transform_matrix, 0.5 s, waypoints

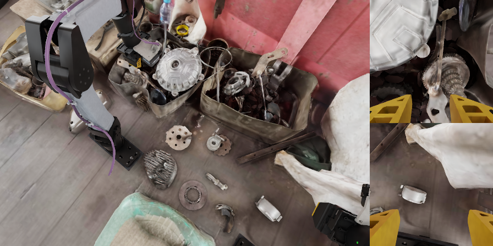R 187 -305 268, 43 9 -90, 21 -98 0, 57. L 277 398 182, 4 -16 -99, -100 -4 -4, 31. Camera -9 -28 772, 30 24 -92, 62 -78 0
right matrix: 0.877 0.210 0.432 0.187 0.190 -0.978 0.090 -0.305 0.441 0.003 -0.897 0.268; gripper: 0.057
left matrix: 0.030 -0.999 0.043 0.277 -0.987 -0.036 -0.155 0.398 0.157 -0.038 -0.987 0.182; gripper: 0.031

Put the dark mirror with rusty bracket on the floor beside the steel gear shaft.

right matrix: 0.877 0.211 0.431 0.187 0.190 -0.978 0.092 -0.304 0.441 0.001 -0.897 0.268
left matrix: 0.024 -1.000 -0.002 0.264 -0.983 -0.023 -0.180 0.397 0.180 0.006 -0.984 0.161
